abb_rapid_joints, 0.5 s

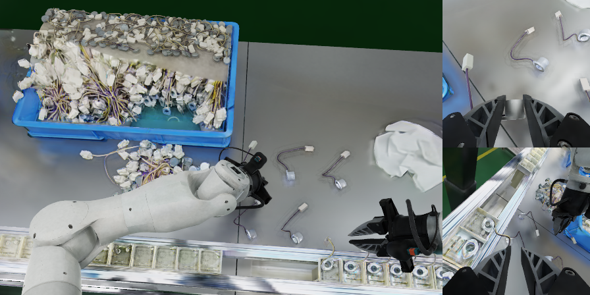R joints -140 -14 142 -105 32 -32 83, 294 -305 203, 5 69 -72, 81 39 43, 12. L joints 31 -71 -10 -93 -95 47 47, 463 -98 76, 45 -36 -82, -66 -75 -2, 23. Camera 95 -32 1041, 42 3 -91, 7 -100 0
T_ROB_R: MoveAbsJ [-140.4,-14.3,141.6,-105.4,31.8,-32.1,83.4], vmax, fine, tool0;
T_ROB_R: g_MoveTo 12.3;
T_ROB_L: MoveAbsJ [30.8,-70.7,-10.1,-93.1,-94.6,46.6,46.6], vmax, fine, tool0;
T_ROB_L: g_MoveTo 22.6;

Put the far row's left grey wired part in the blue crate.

T_ROB_R: g_MoveTo 11.9;
T_ROB_L: MoveAbsJ [21.7,-66.7,-15.6,-99.9,-111.0,48.0,62.8], vmax, fine, tool0;
T_ROB_L: g_MoveTo 9.8;
